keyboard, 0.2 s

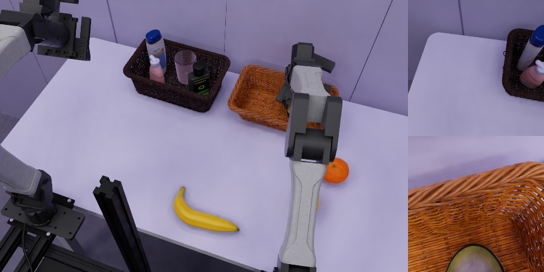R 270 948 774, 30 86 41, 81 -1 -58, 71. L -332 727 776, 13 72 69, 98 0 -19, 72. Camera 982, 0 81 59, 100 1 0

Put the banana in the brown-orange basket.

R> a1 r24 s2 L> z2
